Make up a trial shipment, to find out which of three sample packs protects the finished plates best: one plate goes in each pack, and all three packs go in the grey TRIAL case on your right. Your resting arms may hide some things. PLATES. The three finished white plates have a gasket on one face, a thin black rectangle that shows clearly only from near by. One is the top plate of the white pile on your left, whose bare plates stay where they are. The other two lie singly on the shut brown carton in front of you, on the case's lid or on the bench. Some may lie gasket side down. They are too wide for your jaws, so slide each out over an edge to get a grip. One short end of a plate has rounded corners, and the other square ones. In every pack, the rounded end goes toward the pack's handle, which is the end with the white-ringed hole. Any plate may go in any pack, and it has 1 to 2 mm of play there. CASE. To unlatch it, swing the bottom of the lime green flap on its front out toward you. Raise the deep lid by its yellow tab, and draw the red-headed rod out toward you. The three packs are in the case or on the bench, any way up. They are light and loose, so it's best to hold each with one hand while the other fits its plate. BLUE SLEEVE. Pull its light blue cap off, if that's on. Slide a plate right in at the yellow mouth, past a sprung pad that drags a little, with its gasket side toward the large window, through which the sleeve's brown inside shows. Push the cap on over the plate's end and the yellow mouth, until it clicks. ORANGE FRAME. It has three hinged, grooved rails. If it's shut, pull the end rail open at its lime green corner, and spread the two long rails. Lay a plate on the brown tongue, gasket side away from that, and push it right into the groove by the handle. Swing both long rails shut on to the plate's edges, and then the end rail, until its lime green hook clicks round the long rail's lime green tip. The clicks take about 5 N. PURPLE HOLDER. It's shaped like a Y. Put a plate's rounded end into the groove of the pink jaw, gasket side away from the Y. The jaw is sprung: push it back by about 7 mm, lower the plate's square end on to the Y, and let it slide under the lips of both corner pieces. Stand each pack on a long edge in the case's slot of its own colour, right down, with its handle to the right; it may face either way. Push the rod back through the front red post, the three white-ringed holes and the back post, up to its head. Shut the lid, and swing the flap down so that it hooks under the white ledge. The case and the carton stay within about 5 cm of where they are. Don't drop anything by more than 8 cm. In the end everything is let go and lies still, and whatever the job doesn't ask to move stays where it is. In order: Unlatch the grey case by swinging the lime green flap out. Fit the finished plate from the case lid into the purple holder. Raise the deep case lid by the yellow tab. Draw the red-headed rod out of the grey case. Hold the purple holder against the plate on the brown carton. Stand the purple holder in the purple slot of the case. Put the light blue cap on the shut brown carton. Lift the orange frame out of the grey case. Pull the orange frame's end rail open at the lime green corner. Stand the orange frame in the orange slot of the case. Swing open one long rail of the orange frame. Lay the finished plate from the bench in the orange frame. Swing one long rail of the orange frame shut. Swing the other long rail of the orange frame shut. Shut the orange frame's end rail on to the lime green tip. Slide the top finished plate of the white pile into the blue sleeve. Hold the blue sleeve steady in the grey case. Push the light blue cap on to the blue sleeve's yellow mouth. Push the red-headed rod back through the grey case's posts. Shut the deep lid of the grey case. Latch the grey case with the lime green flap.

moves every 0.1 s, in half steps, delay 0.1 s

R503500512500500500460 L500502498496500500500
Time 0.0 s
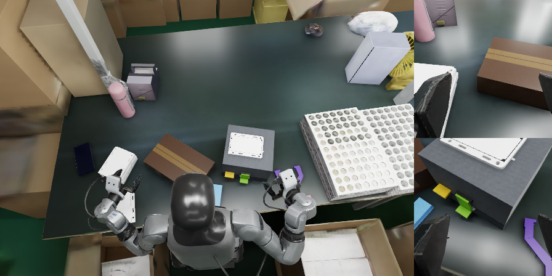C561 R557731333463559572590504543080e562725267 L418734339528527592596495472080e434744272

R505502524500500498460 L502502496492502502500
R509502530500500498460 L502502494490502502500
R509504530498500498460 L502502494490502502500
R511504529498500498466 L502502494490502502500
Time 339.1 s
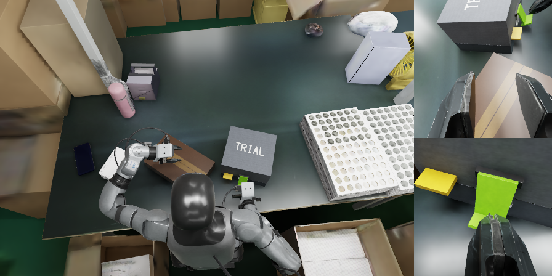C561 R533764336494555583600500508000e561722261 L470720352580555522505529405036e414709302

R498508490
R498508490
R498506492
R500506492
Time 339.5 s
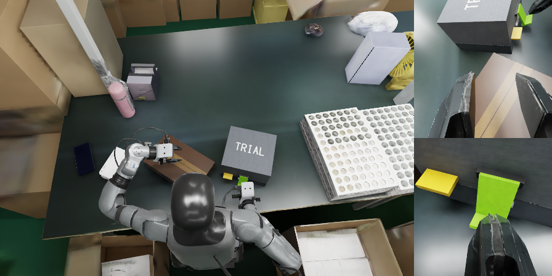C561 R532764336494555583600500508000e561722261 L470720352580555522505529405036e414709302

R500504494
R500502496
hold
hold
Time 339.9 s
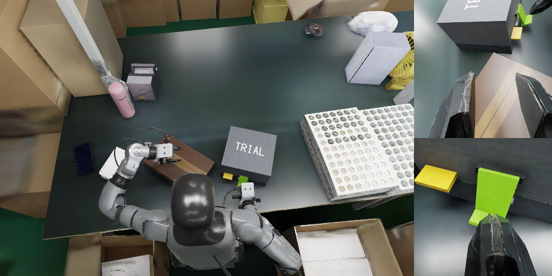C561 R533764335494557582600500507000e561721261 L470720352580555522505529405036e414709302

R498504504
R498508510
R497510512
R497512512
R498512510
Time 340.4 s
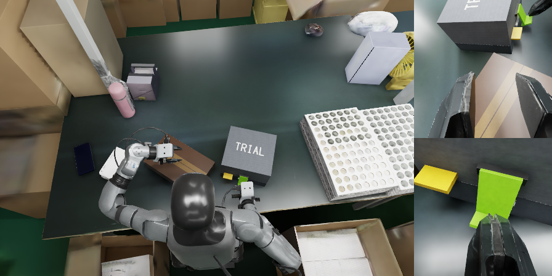C561 R532765336493557582600500508000e561723262 L470720352580555522505529405036e414709302

R498510510
R500508508
R502506508
R502506508
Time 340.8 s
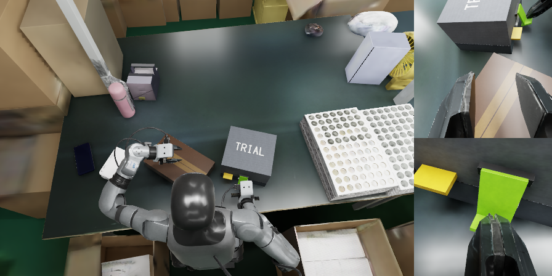C561 R532767338494557582600500508000e561724263 L470720352580555522505529405036e414709302

R502504510
R501504512e505502514
R501504512e507502514
R504504510
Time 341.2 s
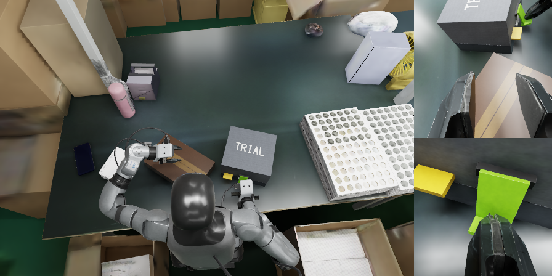C561 R532768339493557582600500508000e561725265 L470720352580555522505529405036e414709302

R504504510
R505502512
R505502514
R505500514
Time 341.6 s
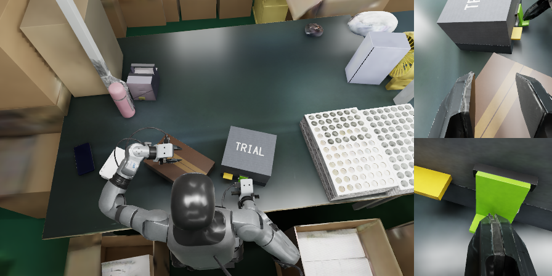C561 R532768340493558582600501508000e562725266 L470720352580555522505529405036e414709302

R503500512
R504498508
R504498506
R504498506
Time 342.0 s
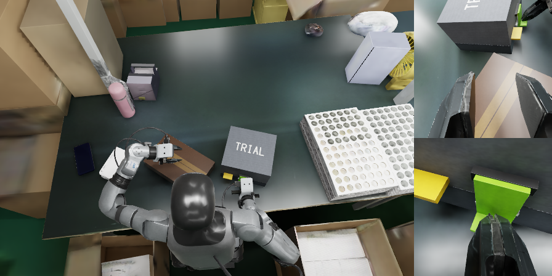C561 R533769341493558581600501508000e562726267 L470720352580555522505529405036e414709302

R504498506
R502498504
R502496504
R500498502
R500498502
hold
R501488486500500500535
R501478472500500502535
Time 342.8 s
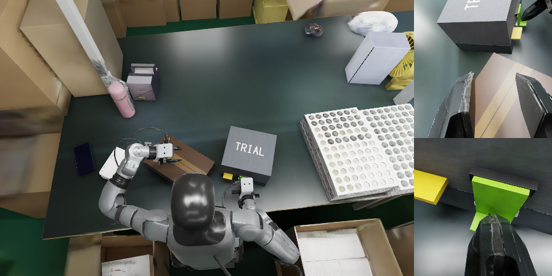C561 R533769341493558581600501508005e562725267 L470720352580555522505529405036e414709302

R503460470502500500525
R497454474500498500506
R497448480
R495450478
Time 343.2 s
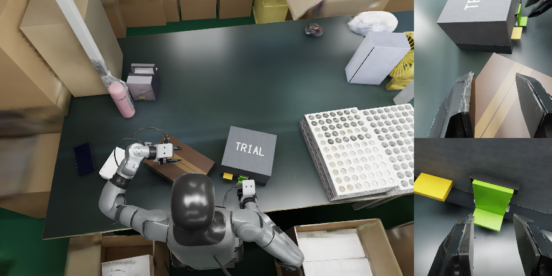C561 R534762337494556582600500507034e564720264 L470720352580555522505529405036e414709302

R497470484
R496486492
R498500496
R498504494
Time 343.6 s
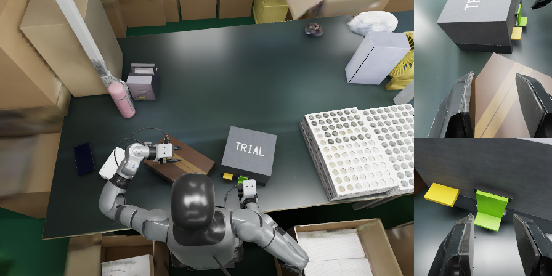C561 R533756336494556583600500507034e565716262 L470720352580555522505529405036e414709302

R498506494
R498504494
R498504494
R498504494
R498502498
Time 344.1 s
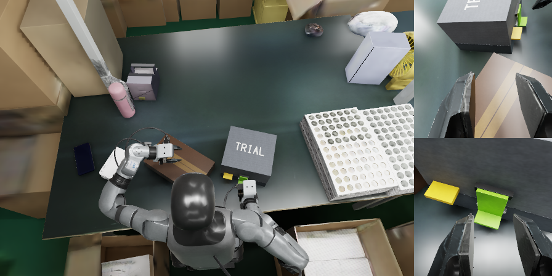C561 R533757335494557582600500508034e565716262 L470720352580555522505529405036e414709302

R498502498
hold
hold
hold
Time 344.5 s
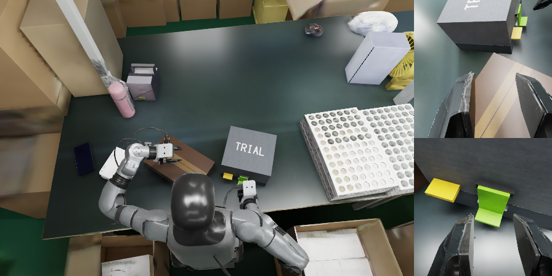C561 R533757334493557582600501508034e565716262 L470720352580555522505529405036e414709302

hold
hold
hold
hold
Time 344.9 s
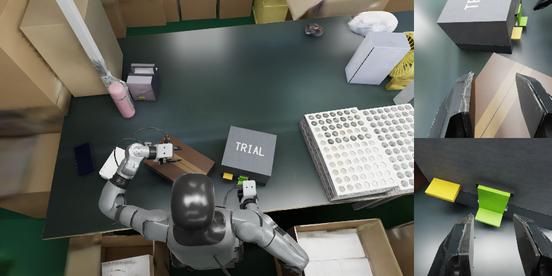C561 R533757334493557582600501508034e565716262 L470720352580555522505529405036e414709302

hold
hold
hold
hold
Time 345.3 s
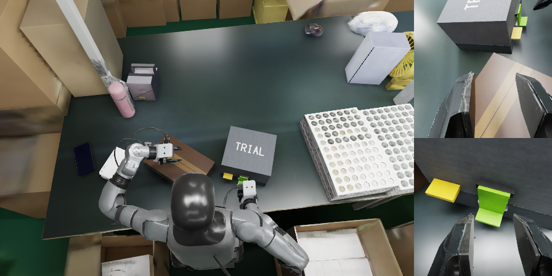C561 R533757334493557582600501508034e565716262 L470720352580555522505529405036e414709302

hold
hold
hold
hold
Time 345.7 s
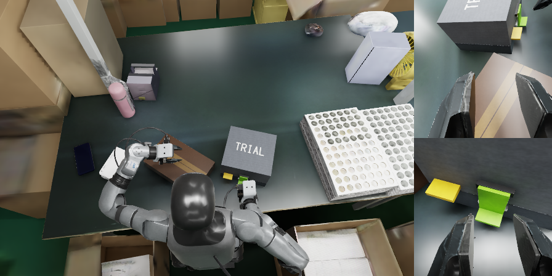C561 R533757334493557582600501508034e565716262 L470720352580555522505529405036e414709302

done
